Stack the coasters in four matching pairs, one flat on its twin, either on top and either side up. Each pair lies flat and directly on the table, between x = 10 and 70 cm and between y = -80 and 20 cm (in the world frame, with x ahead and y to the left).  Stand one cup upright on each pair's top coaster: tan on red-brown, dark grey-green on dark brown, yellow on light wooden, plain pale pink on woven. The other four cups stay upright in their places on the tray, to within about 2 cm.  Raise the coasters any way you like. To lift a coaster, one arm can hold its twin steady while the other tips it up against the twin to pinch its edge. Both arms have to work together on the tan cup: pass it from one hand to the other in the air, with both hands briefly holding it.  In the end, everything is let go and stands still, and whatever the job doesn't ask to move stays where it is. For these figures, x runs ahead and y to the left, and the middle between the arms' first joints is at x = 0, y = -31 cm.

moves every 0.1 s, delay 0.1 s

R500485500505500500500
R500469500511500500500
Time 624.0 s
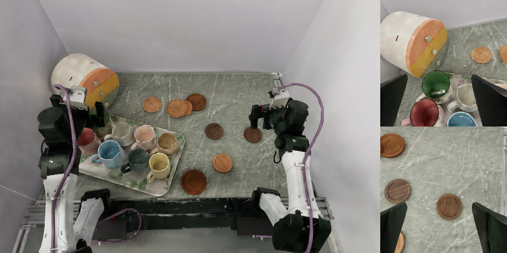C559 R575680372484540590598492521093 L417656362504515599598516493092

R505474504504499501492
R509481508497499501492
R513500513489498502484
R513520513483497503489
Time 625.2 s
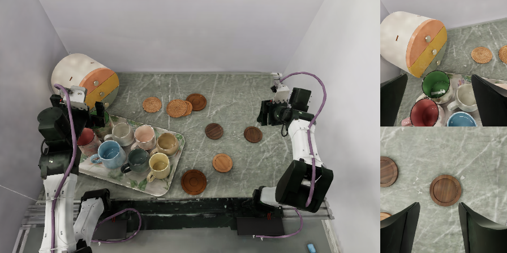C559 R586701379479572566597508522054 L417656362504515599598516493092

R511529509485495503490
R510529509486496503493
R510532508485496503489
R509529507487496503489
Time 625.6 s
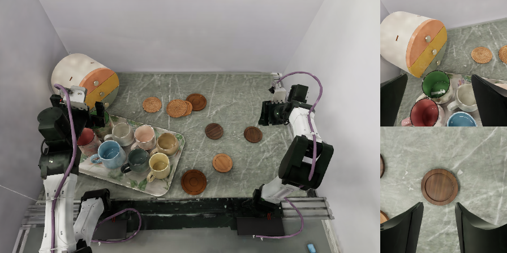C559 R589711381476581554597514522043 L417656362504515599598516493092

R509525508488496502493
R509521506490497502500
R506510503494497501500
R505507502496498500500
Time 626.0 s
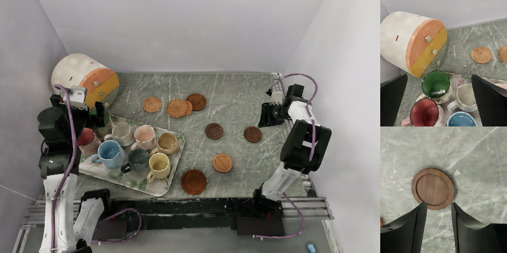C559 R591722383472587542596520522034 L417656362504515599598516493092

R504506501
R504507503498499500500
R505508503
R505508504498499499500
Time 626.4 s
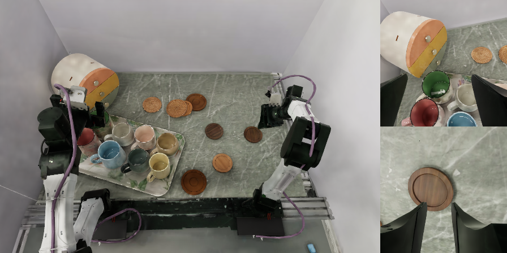C559 R591725383471588539595522522034 L417656362504515599598516493092

R506506505
R506506506500499499500
R506506506
R506503506
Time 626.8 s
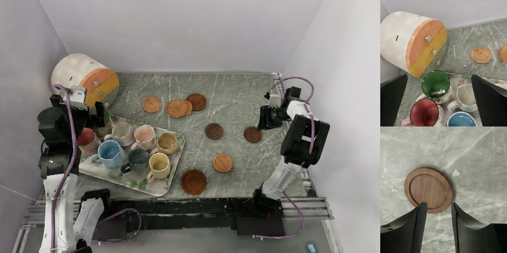C559 R591728382471588537595522521034 L417656362504515599598516493092

R506500505
R505499504
R504499504
R504499503
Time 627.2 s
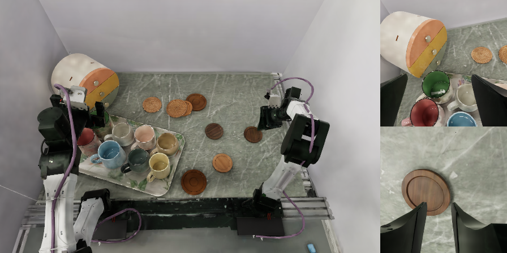C559 R592728383471588537595522522034 L417656362504515599598516493092

R504499503
R503498503
R503497503
R501497503
R500498501
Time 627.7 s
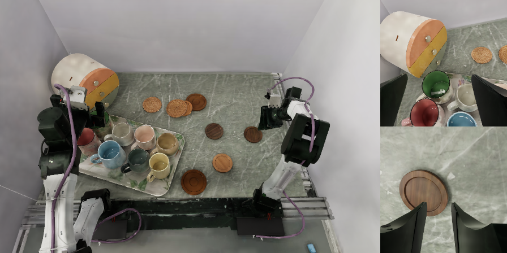C559 R593728384472588538595521522034 L417656362504515599598516493092

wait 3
R499508497
R499514495
R499516495
R499520494
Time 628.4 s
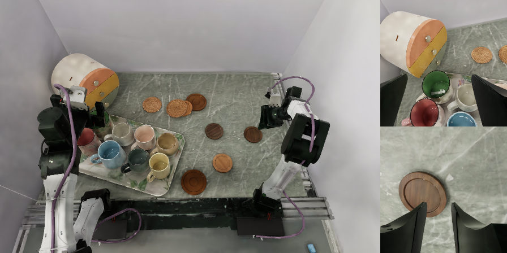C559 R593729384472588539595521523034 L417656362504515599598516493092

R498520495
R498519496
R498517496
R498517496
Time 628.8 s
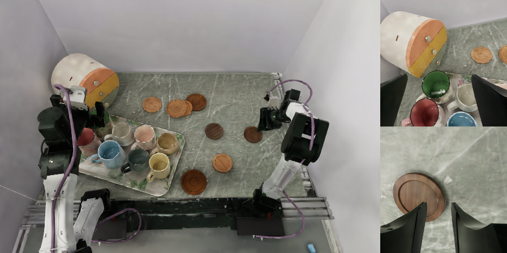C559 R593733384472588538595521522034 L417656362504515599598516493092

R498516496
R498516496
R498513495
R498510495
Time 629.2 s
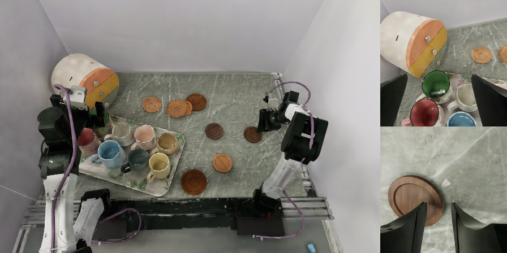C559 R593736384472588538595521522034 L417656362504515599598516493092

R498508495
R498508495
R498508494
R498508494
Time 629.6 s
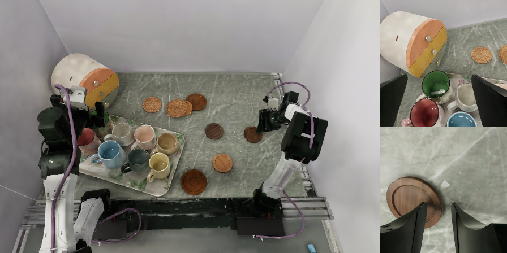C559 R593736384472588539595520523034 L417656362504515599598516493092

R498507494
R498506494
R498506494
R498506494
R498506494
R498506494
R498506494
R498506494498500500466
R498506494498500500466
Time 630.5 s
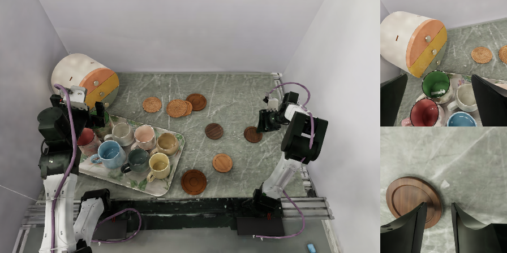C559 R593736384472588539595521523022 L417656362504515599598516493092

R498505495498500500479
R501507495497500499490
R501507495497500498490
R501507495497500498490
R501498495499500498490
R501488495501500497490
R501483495503500497490
R501478495504500497490
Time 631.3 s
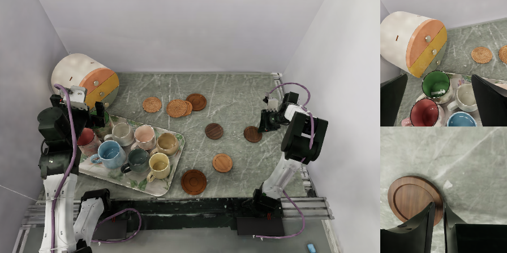C559 R593736384471587539595522523011 L417656362504515599598516493092

R500479496504500497490
R501482498504500498490
R500487497
R500491497
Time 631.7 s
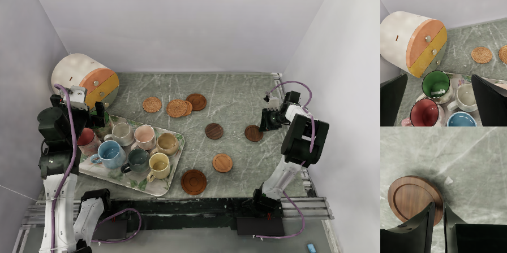C559 R593733384472587541595520524011 L417656362504515599598516493092

R500491497
R500490497
R500491498
R500493499
R500497499
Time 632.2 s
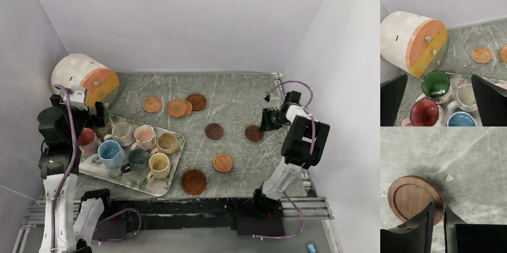C559 R593730383472586543595518524011 L417656362504515599598516493092

hold
R499502499
hold
hold
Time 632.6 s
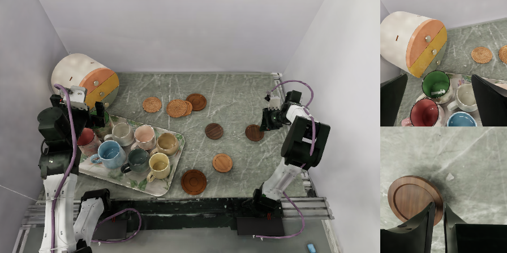C559 R593730383473586543595518524011 L417656362504515599598516493092

hold
R491491501
R483481501499501500490
R470478501
R458477503499501501490
R455481505
R454487504498503502490
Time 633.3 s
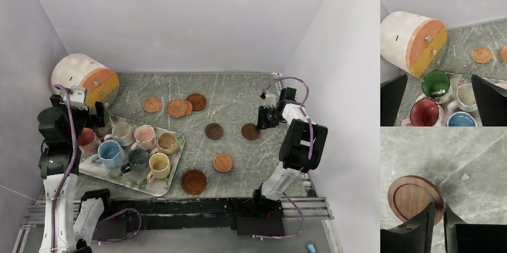C559 R583725383472587542595518526011 L417656362504515599598516493092

R455492503497505502490
R456494502497505501490
R455494502497505501490
R455494503498506501490
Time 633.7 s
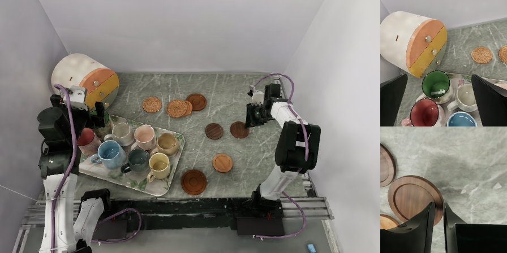C559 R570723383472588539595519526011 L417656362504515599598516493092

R457495503498506501490
R459496505499506501490
R463496507500506501490
R468496509501506501490
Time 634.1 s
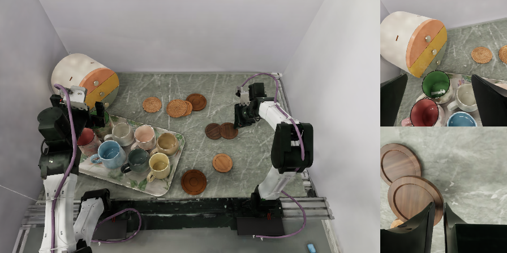C559 R557723381473590535595520524011 L417656362504515599598516493092

R473496511502505501490
R479496513503505501490
R483499514503504501490
R486502515503503502490
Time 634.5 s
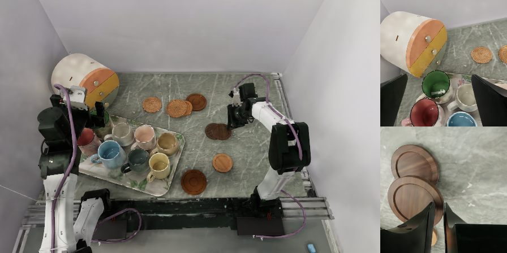C559 R551724380474590534596520522011 L417656362504515599598516493092

R487504515503503502490
R487507514503502501490
R487509512502502501490
R487511511
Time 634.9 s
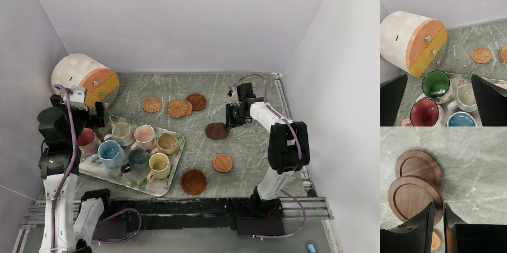C559 R549724382473589536596520521011 L417656362504515599598516493092

R489511509
R491510508
R492509507
R493508506
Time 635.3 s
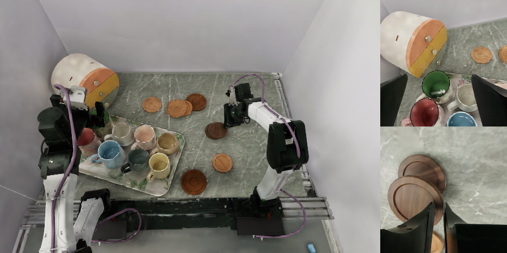C559 R548725383473589537596520521011 L417656362504515599598516493092

R494508505
R494508505
R494508505
R495507504
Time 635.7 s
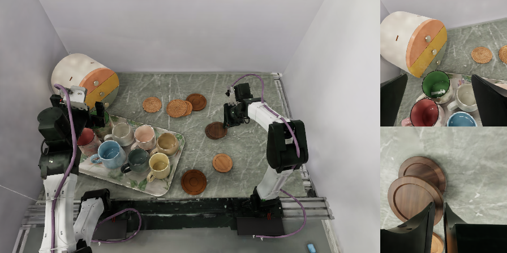C559 R547726383473589537596520520011 L417656362504515599598516493092

R496504503
R498500503
R500499502
hold
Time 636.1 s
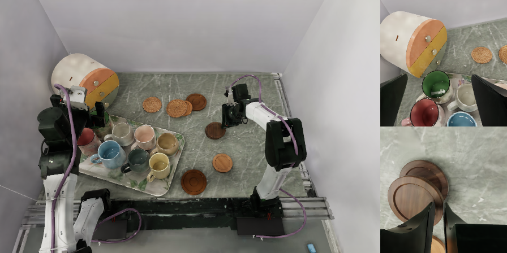C559 R546727384473589537596521520011 L417656362504515599598516493092

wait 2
R499499504500500502490
R498499509500500504490
R498502511500500504490
R498502513501500504490
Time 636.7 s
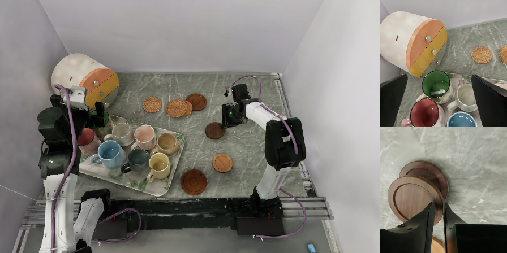C559 R546729384473589536596521520011 L417656362504515599598516493092

R497501513502500504490
R497500512503500504490
R498500511503500504490
R498501509503500503490
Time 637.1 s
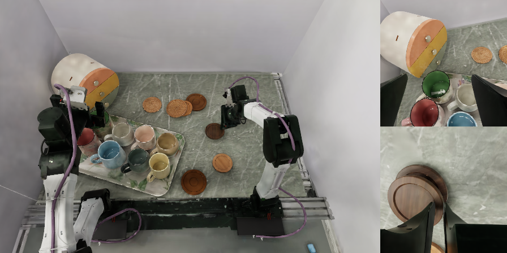C559 R545731386472589536596522520011 L417656362504515599598516493092

R499502507502500503490
R500504505501500503490
R500506502
R500506500
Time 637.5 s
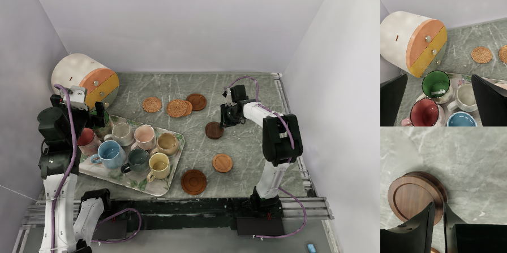C559 R545732387472588538595522520011 L417656362504515599598516493092

R501504499
R500502499499500502514
R500500500500500502511
R500500500499500502510
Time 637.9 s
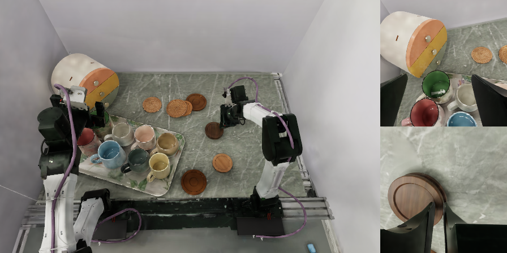C559 R545733387472588538595522520022 L417656362504515599598516493092

hold
hold
hold
hold
